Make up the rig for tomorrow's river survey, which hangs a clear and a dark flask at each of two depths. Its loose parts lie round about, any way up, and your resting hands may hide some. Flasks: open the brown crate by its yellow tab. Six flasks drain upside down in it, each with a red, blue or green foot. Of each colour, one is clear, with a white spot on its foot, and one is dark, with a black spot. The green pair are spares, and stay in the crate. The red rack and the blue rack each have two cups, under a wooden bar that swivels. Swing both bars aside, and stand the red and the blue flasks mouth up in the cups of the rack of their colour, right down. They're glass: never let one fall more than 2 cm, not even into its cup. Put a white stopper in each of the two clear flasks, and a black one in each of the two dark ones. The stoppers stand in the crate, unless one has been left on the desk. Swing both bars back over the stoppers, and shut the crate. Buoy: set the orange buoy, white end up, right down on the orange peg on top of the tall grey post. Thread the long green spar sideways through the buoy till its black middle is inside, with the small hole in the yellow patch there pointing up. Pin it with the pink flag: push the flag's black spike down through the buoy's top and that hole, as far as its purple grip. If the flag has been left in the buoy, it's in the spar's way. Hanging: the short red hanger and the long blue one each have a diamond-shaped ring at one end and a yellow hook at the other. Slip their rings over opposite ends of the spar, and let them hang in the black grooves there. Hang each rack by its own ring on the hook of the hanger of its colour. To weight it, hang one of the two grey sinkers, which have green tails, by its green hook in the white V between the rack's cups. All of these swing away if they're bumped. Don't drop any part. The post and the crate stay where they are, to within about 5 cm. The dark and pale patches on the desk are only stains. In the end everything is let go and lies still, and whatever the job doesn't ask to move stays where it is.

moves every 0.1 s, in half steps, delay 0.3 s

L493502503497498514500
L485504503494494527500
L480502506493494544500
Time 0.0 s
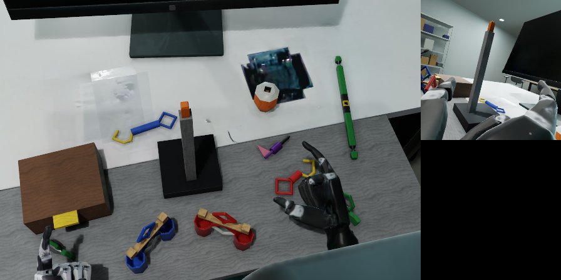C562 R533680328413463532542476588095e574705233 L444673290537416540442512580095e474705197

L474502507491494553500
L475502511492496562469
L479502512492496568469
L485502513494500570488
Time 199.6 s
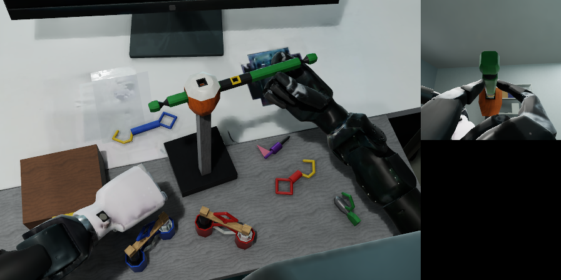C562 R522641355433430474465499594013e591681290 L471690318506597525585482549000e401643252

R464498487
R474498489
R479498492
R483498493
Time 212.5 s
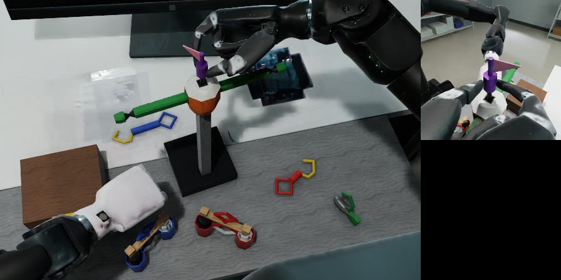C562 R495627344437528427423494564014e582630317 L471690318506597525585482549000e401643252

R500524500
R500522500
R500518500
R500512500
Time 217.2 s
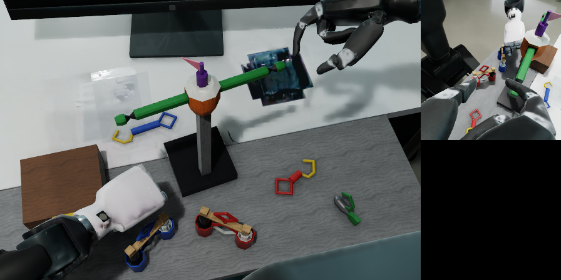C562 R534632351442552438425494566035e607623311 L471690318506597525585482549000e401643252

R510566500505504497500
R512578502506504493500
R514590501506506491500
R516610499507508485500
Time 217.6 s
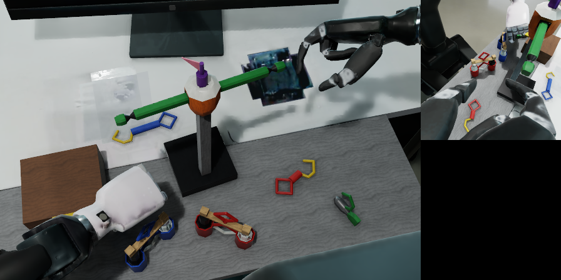C562 R537644352441555441426492567035e610629309 L471690318506597525585482549000e401643252

R518626493508508479500
R523632488511510478500e522562474
R524630484513510476500e522566470
R521628478513510478500
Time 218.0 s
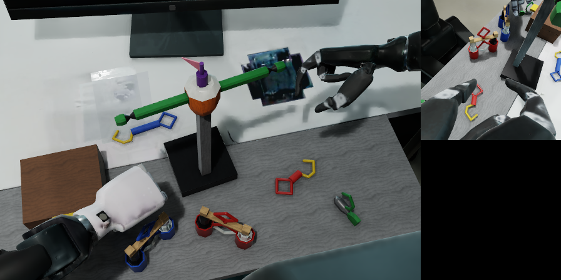C562 R540663353444565448429494570035e613635307 L471690318506597525585482549000e401643252

R520628473515506478500
R512612470514504480500
R508598469509504484500
R496574471506500491500
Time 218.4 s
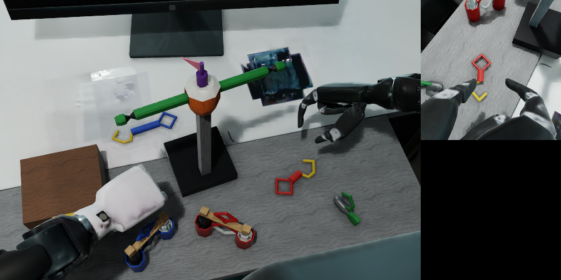C562 R545688352454580460433498574034e617645302 L471690318506597525585482549000e401643252

R491558476505500497500
R491532486
R493512493
hold
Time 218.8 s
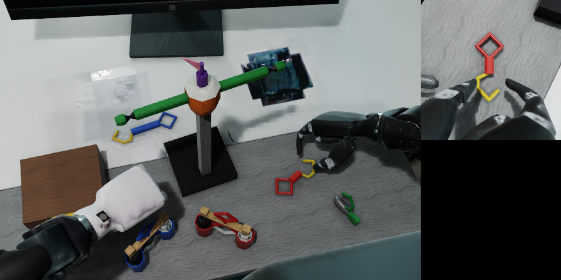C562 R546705347463587468434500575034e618651298 L471690318506597525585482549000e401643252

R497496504
R497496504
R497496504
R497496504
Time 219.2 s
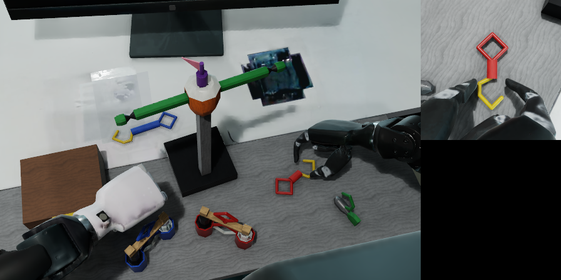C562 R546709345463587468434500575034e618654297 L471690318506597525585482549000e401643252

hold
R493506496 L496484507507490497500
R489516494500498498500 L491468514513478495500
R488520489 L478450516516464491531
R490522490 L469444514517454487531
R492522490 L464454507505448476520e502550470
R492524490 L467472501493446466505e527620458
R495516493 L470504516480446457500
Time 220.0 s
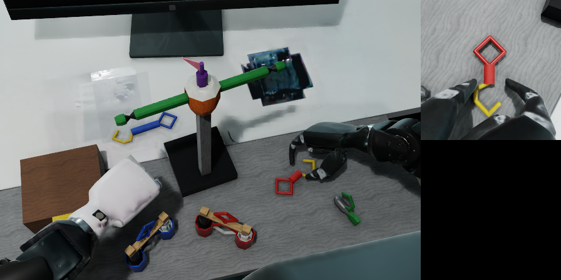C562 R543711345463587468433499574034e617655298 L468683321505594535574473562014e401645250

R501508496 L480532529471448449500
R502504500498502500476 L476538560473452450500
R502502500498502500476 L473530584479456453500
R502502500498502500494 L464526599484456460500
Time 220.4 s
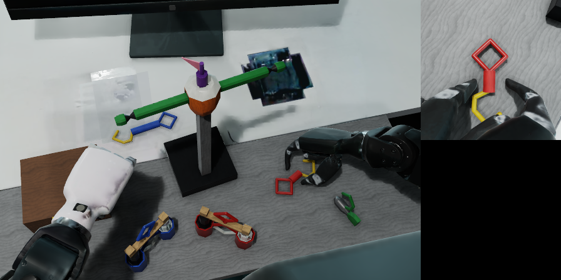C562 R542714343463587468433499574034e616657297 L461677324511594532541466585024e406660246

L462522605487458463500e589542563
L468530608487458465500
L474540607484460466500
R502488500 L492560598482464470500
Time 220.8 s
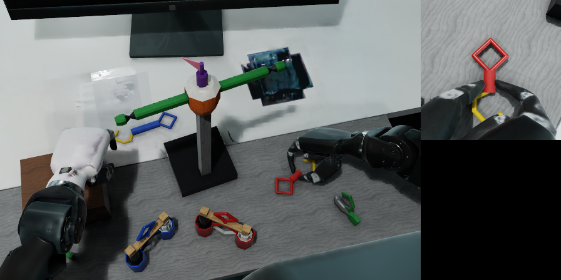C562 R542714343463587468433500575012e616657297 L453683340528592526504472596024e420675253

R502476502 L508572593479466471500
R500462502 L533578570478476477500
R500454502 L547574550481484482500
R497422516496504509500 L547558532488492489500e576496536
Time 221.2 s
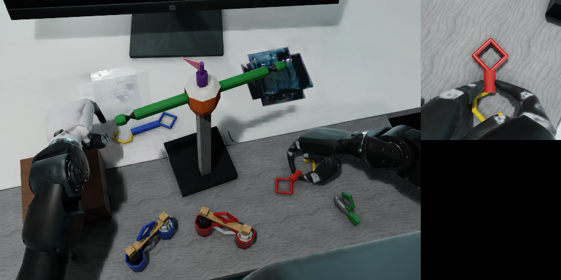C562 R542714343463587467434500575012e616657297 L447693359540588525473486595024e436677266

R494396527488508518500 L541548519493496494500e567502524
R492388541479514533500 L535528509497500493500
R488392549473518543500 L522512504
R490408547472518549500 L505500503
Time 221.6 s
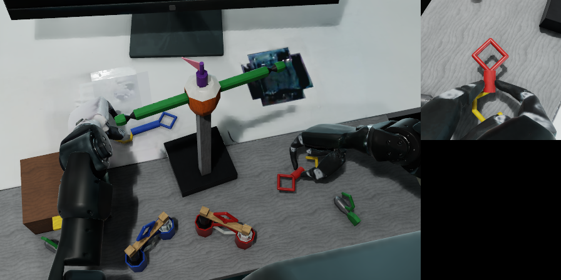C562 R542705343460584463435502576011e618653298 L452707368545587520461499592024e450676275

R492418541471518551500 L501496504e524504503
R485420532468516555500 Le528506504
R482422527468514555500 L508502500
R482426521470512555500e470544496 L511504498
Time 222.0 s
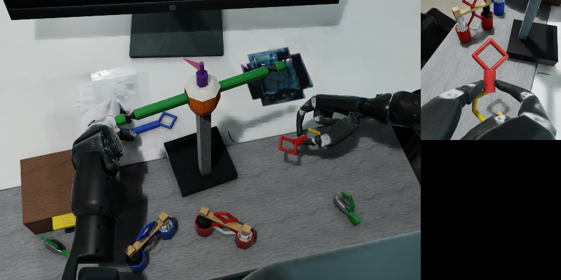C562 R540685351433559456445500584011e617651299 L455709369546587519462500592024e454676276

R480426518470510557500e467548493
R484428517469510561500 L496502497
R488436518469510561500 Le528504504
R493440517471510562500 Le530502504
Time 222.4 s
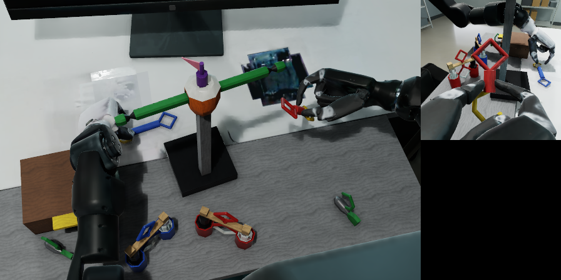C562 R537668356413520455453498588011e613657299 L455709369547586520462500592024e457676276

R493444513471508563500 L508500502
R470460498476506550500
R444476483483504535500 L494500499
R455488479492500519500 L496500499
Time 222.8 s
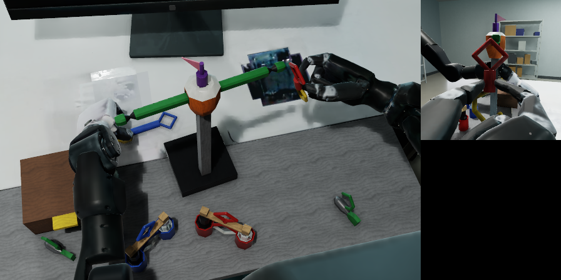C562 R536654360412473461460498592011e607665297 L455709369547586520461500592024e460677277

R480494486496498509500 Le516500503
R498496498 Le514500503
R504496503 L504500501
R504496503
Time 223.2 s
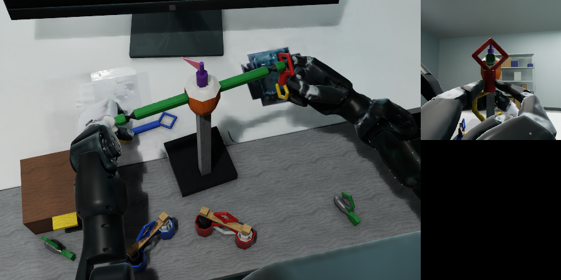C562 R529650358419452467462500592011e601673295 L454709369546587519461500592024e460677277

R502494500
R502496500
hold
hold
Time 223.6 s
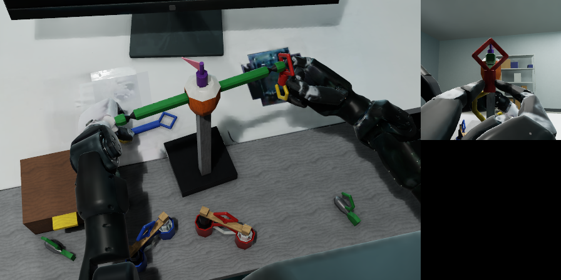C562 R529650358419451467462500593011e601673294 L455709369546586519461500592024e462677277

hold
hold
R500500500504502499500
R502500500506506499500
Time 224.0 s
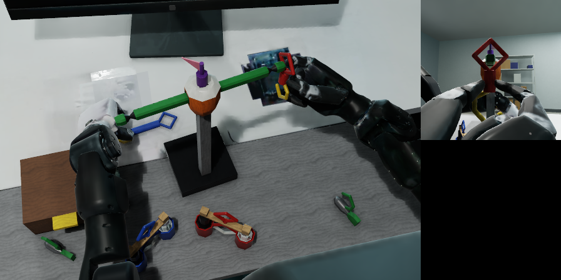C562 R529650358419451467462500593011e601673294 L455709369546586519461500592024e462677277

R495502497504504499500
R485506493
R482504490
R480504490
R480504490
R478506489
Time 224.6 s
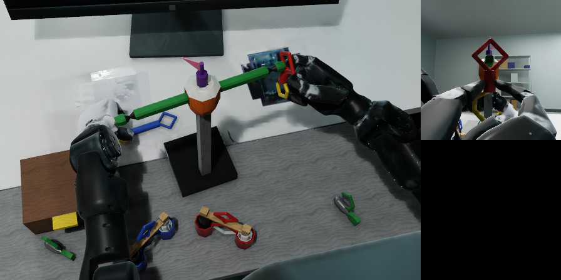C562 R529649358418451469465499594011e601674294 L455709369546586519462500592024e462677277

R476506489
R478506489
R485508493
R493514494
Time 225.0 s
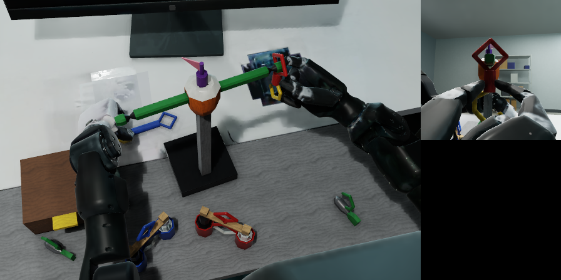C562 R526649357418451469465499594011e600675294 L455709369546586519462500592025e462677277

R495516497
R496518497
R496518497
R496518497
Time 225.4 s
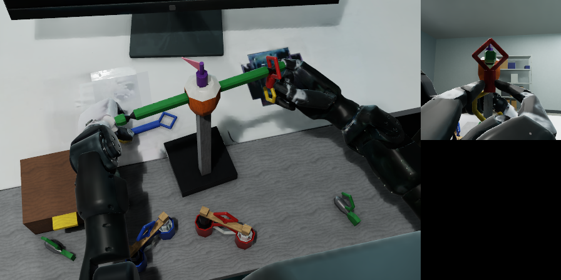C562 R524650356419451469465498594011e598675293 L455709369546586519462500592025e462677277

R496514497
R495510497
R496506497
R496506497
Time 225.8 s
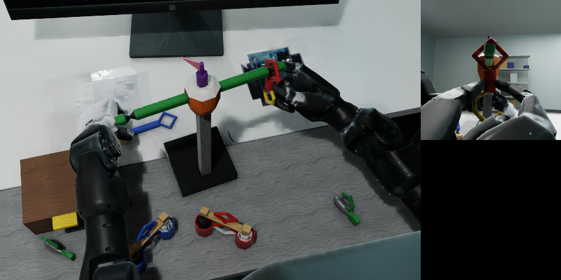C562 R524652356418451469465499594011e598676293 L455709369546586519462500592025e462677277

R496506497
R496506497
R496504497
hold
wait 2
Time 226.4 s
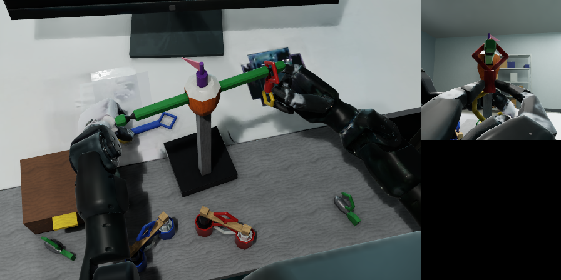C562 R523653356418451469465499594011e598676293 L455709369546586519462500592025e462677277

hold
R500500500500500500540 L505508503
R500500500500500500540 L511518508
R513506505500500500521 L514522509
R528512512500500500505 L515520507
R537516518 L513516507
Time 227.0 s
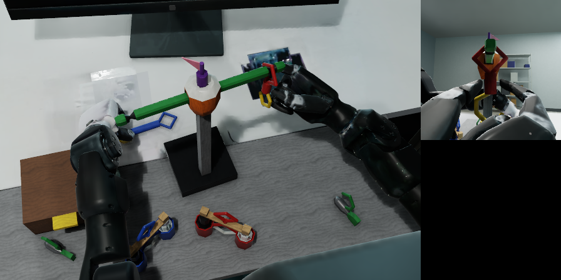C562 R523653356418452469465499594029e598676293 L455710369546587519462500592025e462677277

R539516520 L511516506e522498504
R545512521 L507510504e522498504
R548512524 L509502504
R535488519 L505498503502498498478
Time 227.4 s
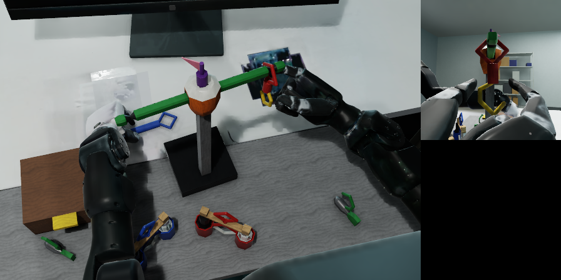C562 R527656357418452467464499593039e598676293 L457714370546587518462500592025e464676278

R518466514 L502498502502498500478
R507464506e504496503 L500498502502498500492
R504478503e498500502
R504490503
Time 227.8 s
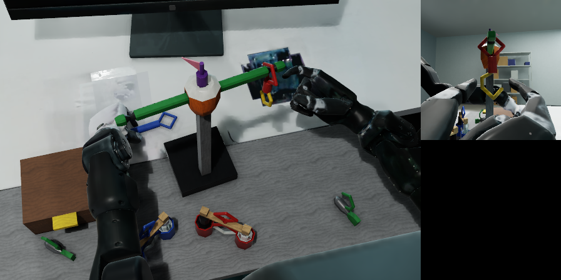C562 R534659359418452469465500594039e600675293 L458715370547587518462501592016e466676278

R500496502
R500496502 L498490500
R500496502 L498480500
L498468500
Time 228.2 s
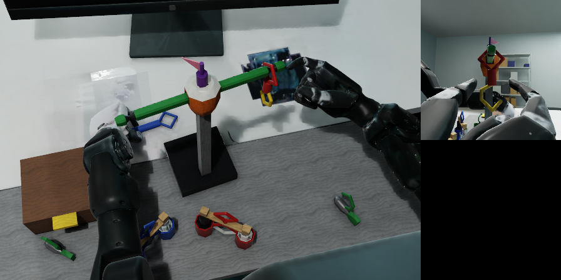C562 R535655360418452469465498594039e600674293 L459715370546587519462500592013e466676278

L498460500
L494438499510504490500
L490416498520508480500
L480414490533510468500e484522480
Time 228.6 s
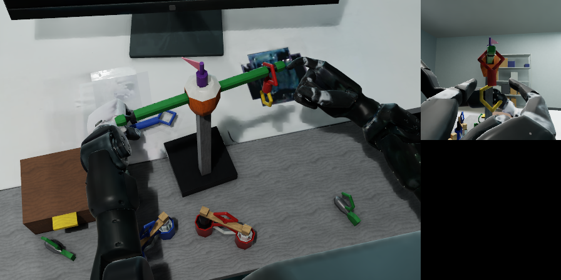C562 R535655360418452469465499594039e600674293 L458711370547586519461500592013e466676278

L467426479540512461500e477532471
L463438462543510458500
L461442449541508457500
L467440440537506457500
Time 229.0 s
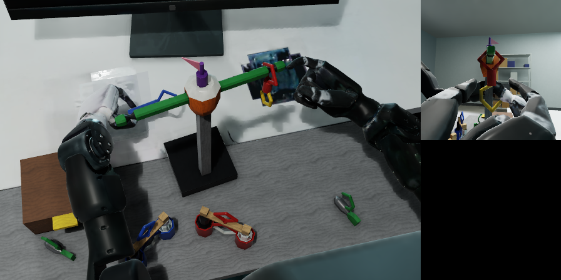C562 R535654360418452469465499594039e600674293 L459695370563572529468490594013e465678276

L470438437533506458500
L473436431530506455500e490534461
L476436428526504452500e496532460
L477448422518504451500
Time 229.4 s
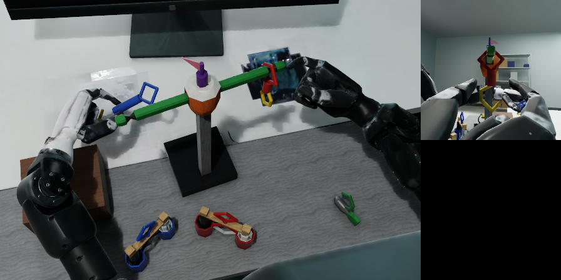C562 R535654360418452469465499594039e600674293 L455680362583538540468473591013e462684270

L479452420513504447500
L490458420505506444500
L500462420502508441500e530530461
L515474426494512440500e535530456
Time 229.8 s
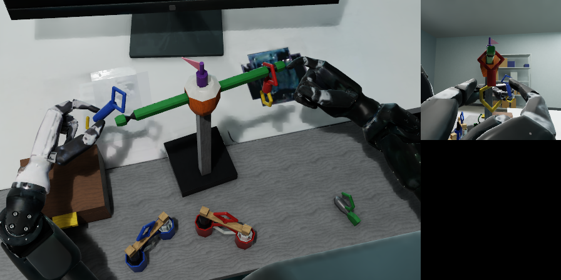C562 R535654360418452469465499594039e600674293 L450666348591500541461469587013e463690264

L528492432486514440500
L557500461486512456500
L577486491495506466500
L562476506502506482500
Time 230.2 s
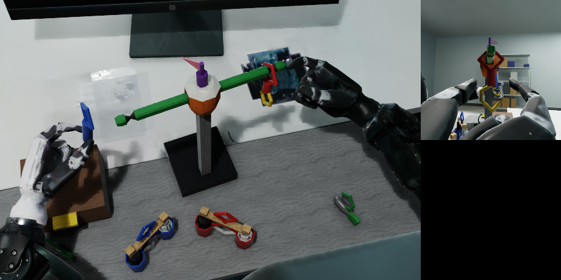C562 R535654360418452469465499594039e600674293 L450660333586464536458488590013e470693259

L532484502502506492500
L504494499
hold
hold
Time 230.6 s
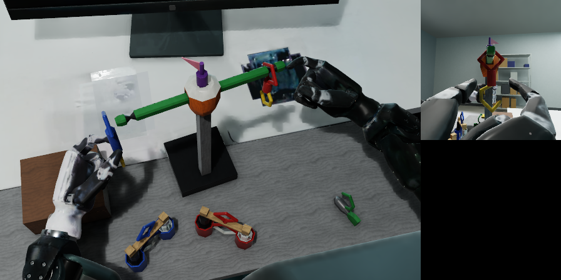C562 R535654360418452469465499594039e600674293 L461659331580450534461500592013e488688264

hold
L506500499
L511502498494500499500
L514502501
L520498504
L521496506
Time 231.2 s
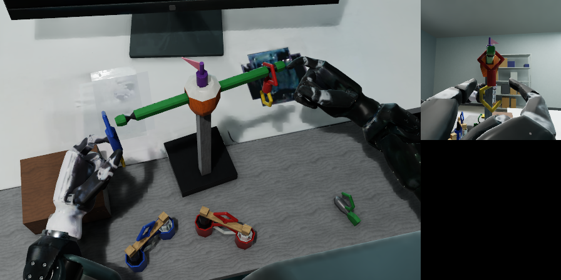C562 R535654360418452469465499594039e600674293 L461659330579450534460500592013e489688264

L521496506
L521496506
L521498508
L521500508
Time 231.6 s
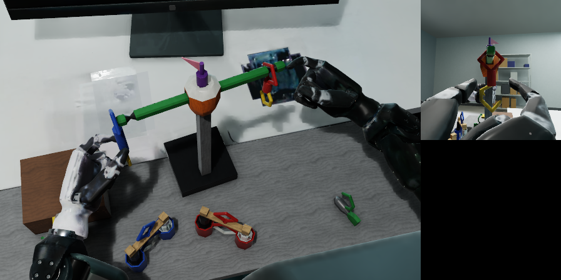C562 R535654360418452469465499594039e600674293 L464659331579450536460502592013e492687264

L513500507e500510488
L507500504e494512489
L502504498
L498506500
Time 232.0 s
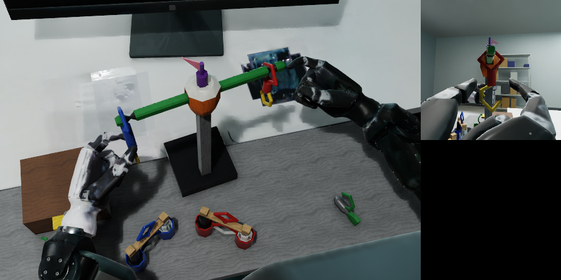C562 R535654360418452469465499594040e600674293 L467659332579450535460502592013e494686264

L498504500
hold
hold
hold
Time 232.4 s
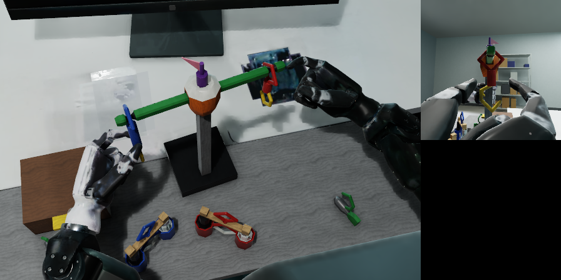C562 R535654360418452469465499594040e600674293 L469659333579450534461502592013e495686263

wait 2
L502500502504500501500
L503500505505500503500
L494502501
L483500493e467526479
L478500489e466522485
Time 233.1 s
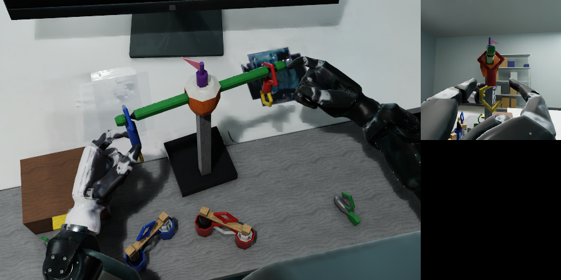C562 R535654360418452469465499594040e600674293 L468659333579450534461501592013e494687263

L478508489
L479504492
L479500492
L479496494
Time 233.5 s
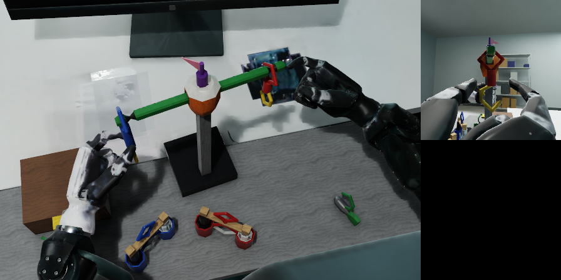C562 R535654360418452469465499594040e600674293 L466659332580450534461499592013e491689261

L479498494
L486496497
L496496499
hold
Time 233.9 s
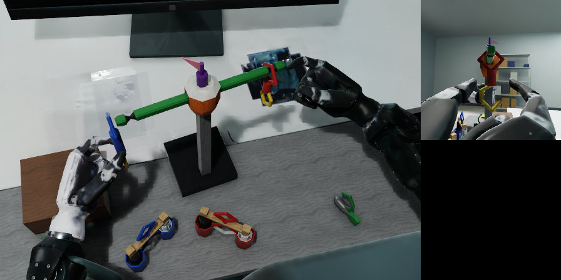C562 R535654360418452469465499594040e600674293 L462659330580450534460499592013e489689262

hold
hold
L508496502
L509496504
L511496504
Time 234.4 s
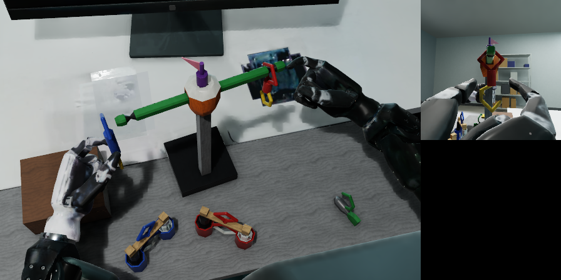C562 R535654360418452469465499594040e600674293 L460659330580450534460499592013e488688263

L513496505
L517496506
L519498508
L520498510
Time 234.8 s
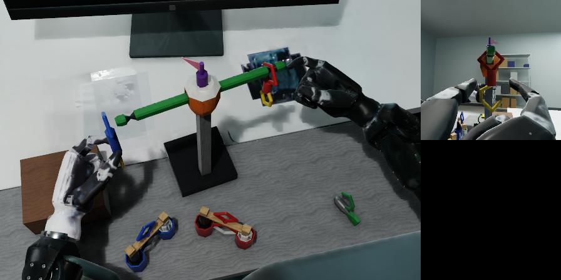C562 R535654360418452469465499594040e600674293 L461659330580450534460500592013e489688263

L520498510
L523498509e503510484
L523498509e502514482
L523506507
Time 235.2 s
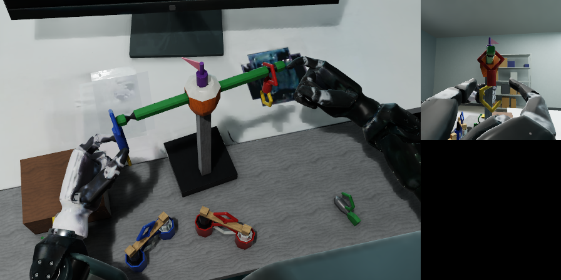C562 R535654360418452469465499594040e600674293 L464659331579450534460500592013e491688263

L517508506498502500500
L512508502
L506510501e490518478
L502514500e483524472
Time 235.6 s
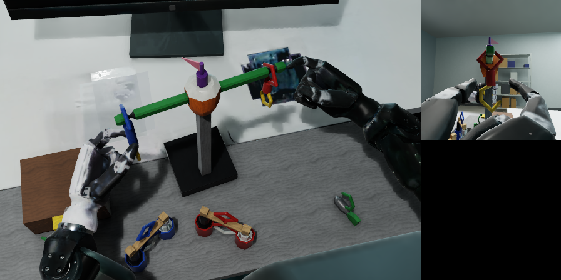C562 R535654360418452469465499594040e600674293 L468658333580451534460499592013e492689261

L502522498
L496522497
L498516500
L498508500e486516481
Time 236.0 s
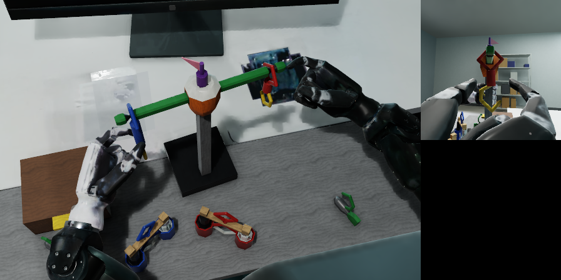C562 R535654360418452469465499594040e600674293 L470659333580450533462499592013e491691259

L498504500e487514483
L498508498
L498506500
hold
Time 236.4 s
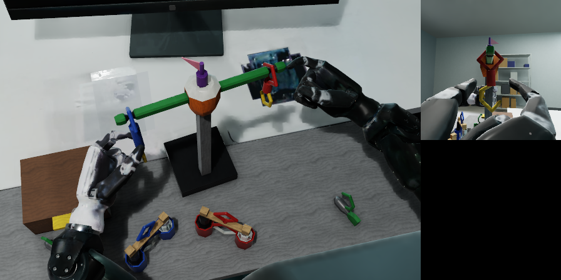C562 R535654360418452469465499594040e600674293 L469661333580450533461499592013e490692257

hold
L500502500498498500530
L500502500498500500530
L500500500500500498516
